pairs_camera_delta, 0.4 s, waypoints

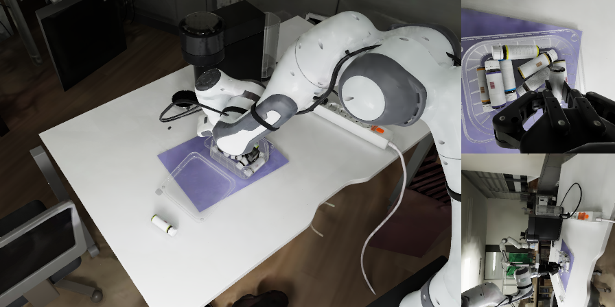R 51 11 1189, 31 53 79, 64 51 -58, 23. Camera 959, 0 -65 -76

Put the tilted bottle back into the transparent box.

position x=-6 y=+6 z=+11 rotation rx=+0.5 ry=-1.0 rz=-0.1 grip=-23
